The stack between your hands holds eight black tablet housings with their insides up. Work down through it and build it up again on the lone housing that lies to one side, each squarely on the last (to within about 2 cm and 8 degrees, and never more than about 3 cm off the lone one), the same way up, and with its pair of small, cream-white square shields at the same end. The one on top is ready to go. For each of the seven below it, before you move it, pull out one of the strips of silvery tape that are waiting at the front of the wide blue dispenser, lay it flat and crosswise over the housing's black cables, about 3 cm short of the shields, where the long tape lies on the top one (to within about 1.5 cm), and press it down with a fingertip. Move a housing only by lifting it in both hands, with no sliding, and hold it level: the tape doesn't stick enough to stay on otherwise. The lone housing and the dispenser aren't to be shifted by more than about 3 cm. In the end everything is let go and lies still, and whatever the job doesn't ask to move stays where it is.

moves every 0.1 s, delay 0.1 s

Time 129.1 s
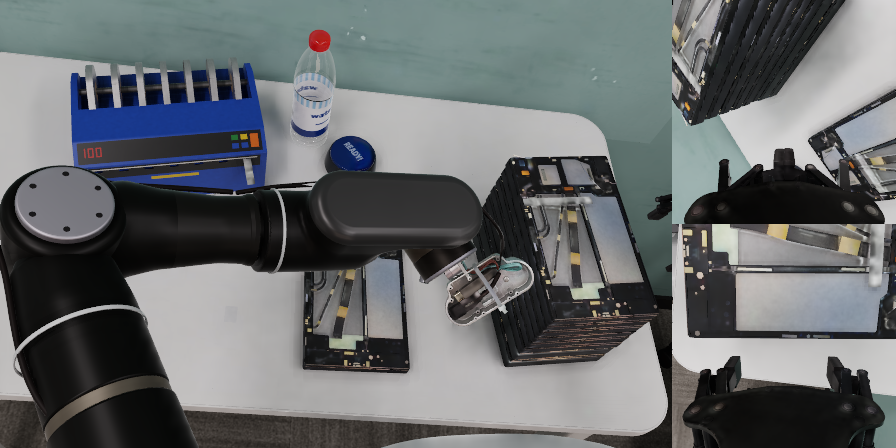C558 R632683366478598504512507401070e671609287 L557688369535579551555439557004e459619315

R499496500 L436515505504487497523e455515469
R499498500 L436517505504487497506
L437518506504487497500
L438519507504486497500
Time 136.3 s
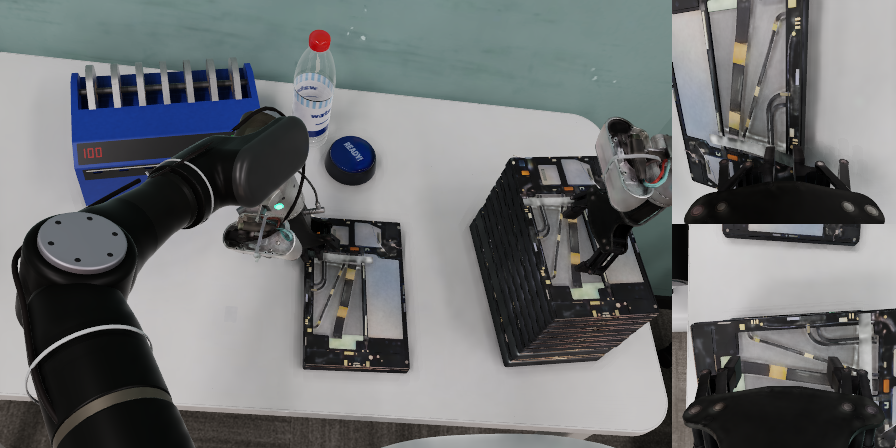C558 R598682362479598503505504400070e662603300 L520727377537593499593463500015e462632315

R465501496e482491520 L500493500500500505500e506482506
R465502497499501500500 L509493500501501509485
R467502497 L518495499501501510485
R465501496499501500500 L527499498501501508493
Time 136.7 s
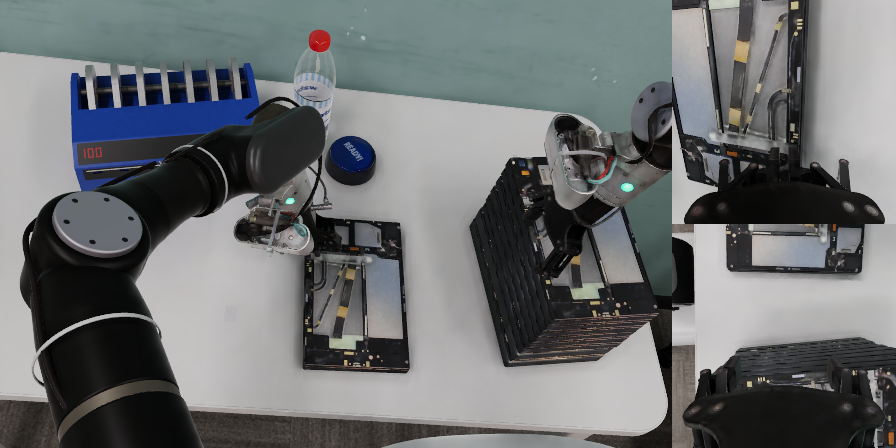C558 R583682360479598502502502400070e655601307 L521725377528596499596472500004e465627317

R464501496 L526505499501500507500
R467502497499501500500 L517510499501500505500
R470502498 L510512499
R479501499 L503513498e509501502
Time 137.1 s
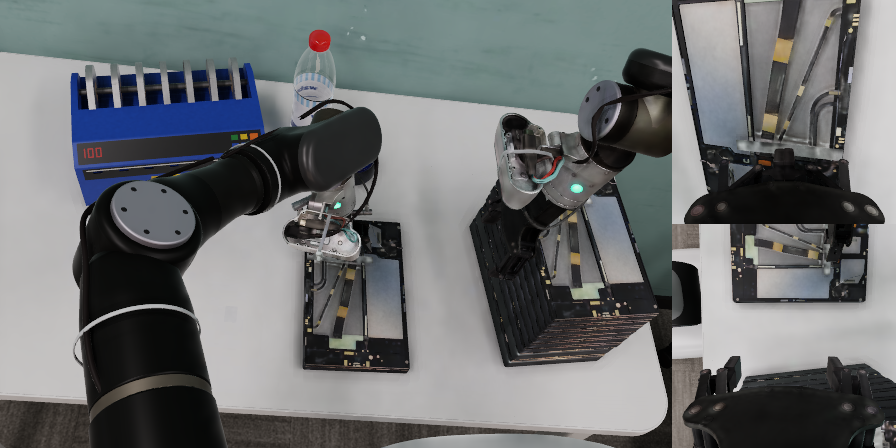C558 R570682358479598501500500400070e648601314 L530726377520598500598480499000e474627321

R488501499499500500500 L501512497e507500502
R495501500 L498508499
R498501501 L498506500
Re497494500 L498506500
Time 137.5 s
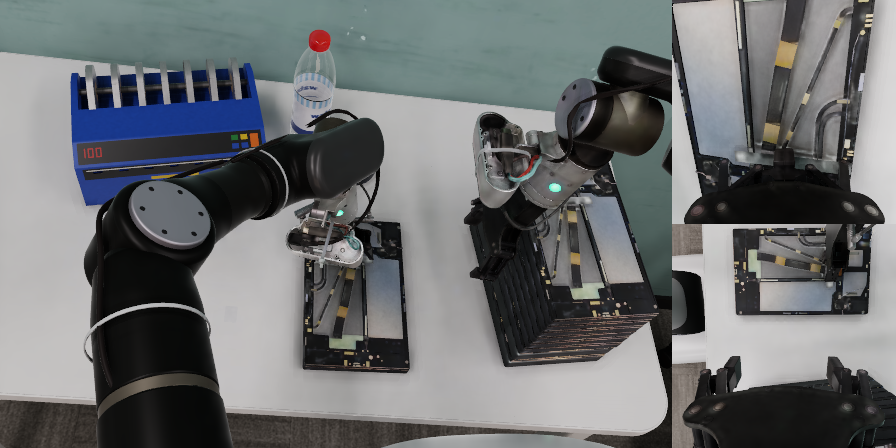C558 R565682357479598500499500400070e645601316 L532729376520598499598480499000e476627321

Re497494500 L498506500
R501501502 L498506500
L498506500
L498505500
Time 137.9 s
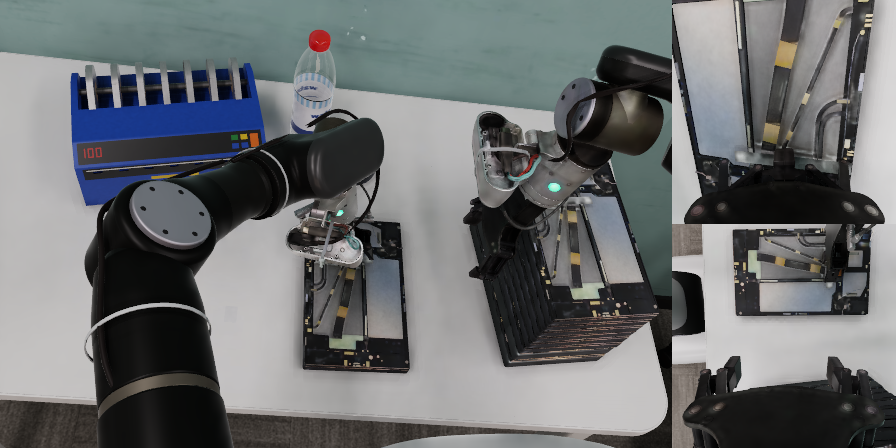C558 R565682358479598500499499400069e644600316 L532729376520598499598480499000e476627321

L498505500
L498506500
L498506500
L498506499
L498505499
L498505500
L498506500
L498506499
L497502499
L497499499
R500501500 L490495495501494500500
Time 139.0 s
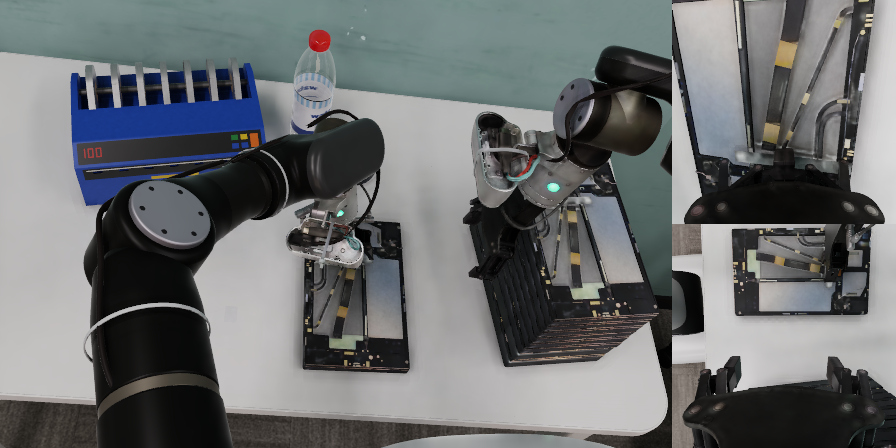C558 R565682358479598500499499400069e644600316 L532729376520598500598480499000e475627321

R500502500 L483491490501489499500
R499513499 L473491482500482497500
R498524499e496505505 L468493476501476495500
R496538497e493513509 L466500474501475496500
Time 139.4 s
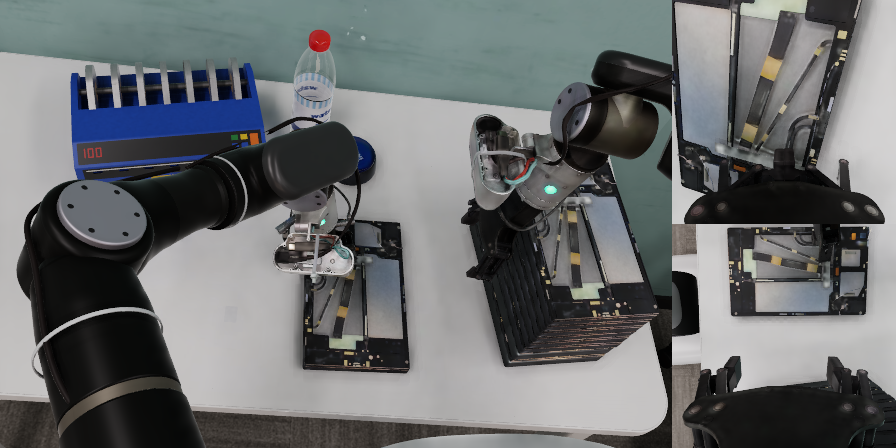C558 R564685358479598501499500400069e644601317 L523726372522597506595478521000e462624316

R497547498 L471503474500476495500
R496553496 L482510480500482496500
R495554497 L490516486499487497500
R495553497 L499516491499492498500
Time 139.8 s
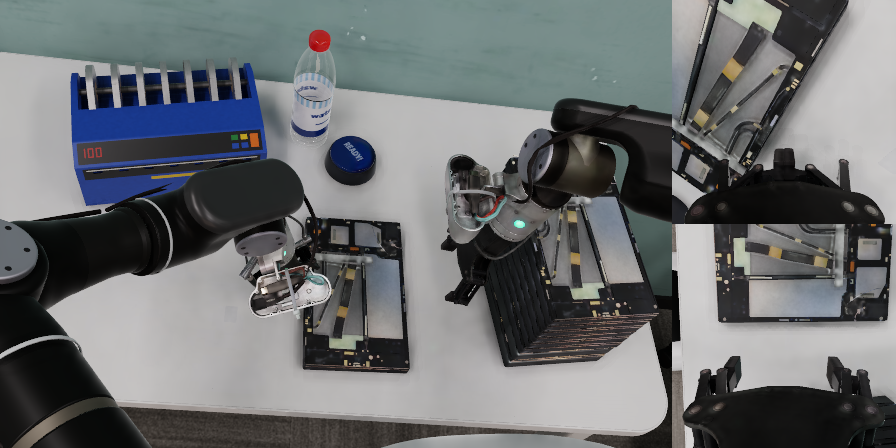C558 R562706358479598501499500400069e640610321 L512729364524596516581471550000e447624307

R496552497 L500514496499495499500
R496547497 L502508497
R497543497 L501504498
R498533498 L500502499
